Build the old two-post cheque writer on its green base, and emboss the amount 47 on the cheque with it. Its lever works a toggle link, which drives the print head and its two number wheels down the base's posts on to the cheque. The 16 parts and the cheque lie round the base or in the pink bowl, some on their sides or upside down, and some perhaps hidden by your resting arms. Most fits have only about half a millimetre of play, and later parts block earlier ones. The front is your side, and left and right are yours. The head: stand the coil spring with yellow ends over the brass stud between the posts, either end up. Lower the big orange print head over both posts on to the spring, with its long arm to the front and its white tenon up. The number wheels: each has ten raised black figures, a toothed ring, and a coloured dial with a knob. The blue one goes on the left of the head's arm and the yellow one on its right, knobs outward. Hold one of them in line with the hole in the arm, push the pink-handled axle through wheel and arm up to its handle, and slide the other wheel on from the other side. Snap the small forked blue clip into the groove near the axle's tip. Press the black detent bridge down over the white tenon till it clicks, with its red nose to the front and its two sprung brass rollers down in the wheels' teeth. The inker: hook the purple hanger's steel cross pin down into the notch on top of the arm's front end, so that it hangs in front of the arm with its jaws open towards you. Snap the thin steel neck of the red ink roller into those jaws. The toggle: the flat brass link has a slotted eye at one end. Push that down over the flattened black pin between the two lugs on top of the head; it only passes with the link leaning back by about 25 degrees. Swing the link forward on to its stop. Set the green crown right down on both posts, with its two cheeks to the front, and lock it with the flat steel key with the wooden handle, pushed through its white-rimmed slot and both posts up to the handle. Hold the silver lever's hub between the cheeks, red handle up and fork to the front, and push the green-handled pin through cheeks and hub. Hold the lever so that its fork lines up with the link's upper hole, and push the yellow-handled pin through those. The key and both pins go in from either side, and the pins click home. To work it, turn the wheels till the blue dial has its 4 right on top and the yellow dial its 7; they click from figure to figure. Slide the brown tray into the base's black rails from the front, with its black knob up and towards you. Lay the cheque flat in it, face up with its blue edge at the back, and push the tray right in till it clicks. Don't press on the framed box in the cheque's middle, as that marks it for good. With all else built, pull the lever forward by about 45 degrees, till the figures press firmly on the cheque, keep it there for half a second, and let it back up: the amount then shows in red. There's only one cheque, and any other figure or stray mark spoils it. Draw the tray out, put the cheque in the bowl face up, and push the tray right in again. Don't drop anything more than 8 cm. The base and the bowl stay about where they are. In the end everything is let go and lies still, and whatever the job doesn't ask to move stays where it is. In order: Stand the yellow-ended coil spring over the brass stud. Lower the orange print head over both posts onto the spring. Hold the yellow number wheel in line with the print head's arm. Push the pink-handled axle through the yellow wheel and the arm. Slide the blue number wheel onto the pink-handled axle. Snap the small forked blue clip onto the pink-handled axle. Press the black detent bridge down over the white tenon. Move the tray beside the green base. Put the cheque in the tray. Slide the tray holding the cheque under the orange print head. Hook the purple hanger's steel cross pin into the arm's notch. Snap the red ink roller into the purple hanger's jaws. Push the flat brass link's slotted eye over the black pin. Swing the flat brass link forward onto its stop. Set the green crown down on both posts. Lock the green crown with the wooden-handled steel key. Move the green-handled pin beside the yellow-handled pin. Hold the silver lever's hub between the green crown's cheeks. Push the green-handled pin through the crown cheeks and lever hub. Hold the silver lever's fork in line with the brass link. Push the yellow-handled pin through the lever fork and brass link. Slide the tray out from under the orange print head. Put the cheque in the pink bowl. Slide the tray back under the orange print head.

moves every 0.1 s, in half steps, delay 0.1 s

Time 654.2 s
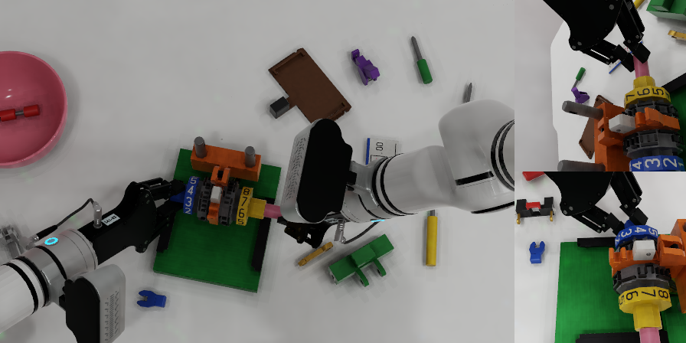C572 R513741318454588510520500598014e561617299 L483741325564550558489581442022e411656250

R496498500 L504498498
R496498500 L504498498
R494498499 L504498498
R494498499 L504498498
R496498500 L504498498
R496498500 L504500498
R494498499 L504500498
R494498499 L504498498
R496498500 L504498498
R496498500 L504500498
R494498499 L504500498
R494498499 L504498498
R496498500 L504498498
R496498500 L504500498
R494498499 L504500498
R494498499 L504498498
R496498500 L504498498
R496498500 L504500498
R494498499 L504498498
R494498499 L504498498
R496498500 L504500498
R496498500 L502500498
R494498499 L500500500
R494498499 L500500500500500500514
R496498500 L500500500500500500507
R496498500 L500500500500500500505
R496498500
